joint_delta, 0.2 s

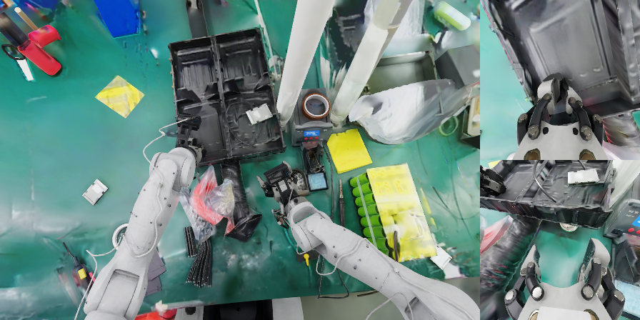R joints -39 -44 6 -94 -26 25 2, 507 -101 82, 79 42 -45, 47 -88 1, 89. L joints 48 -84 -64 -67 70 10 -63, 590 145 78, 53 -10 -85, -18 -98 0, 0. Camera 315 -5 972, 25 0 -97, 1 -100 0

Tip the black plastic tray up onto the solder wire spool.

R499546522429497514533501 L496507501486498488484500
